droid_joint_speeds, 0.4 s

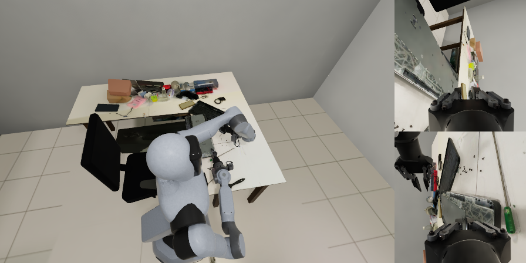R joints -29 83 -47 94 121 -12 22, 273 362 86, 5 92 -38, 4 -38 -92, 9. L joints 140 80 -22 -68 -34 -40 86, 340 542 152, -63 73 -26, -4 30 95, 22. Camera 6 -276 1192, 15 60 -79, 97 -24 0

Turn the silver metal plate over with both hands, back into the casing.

[0.03, 0.02, -0.10, -0.14, -0.01, 0.03, -0.02, 0.81, -0.07, 0.01, 0.00, -0.06, -0.01, -0.01, 0.02, 0.75]
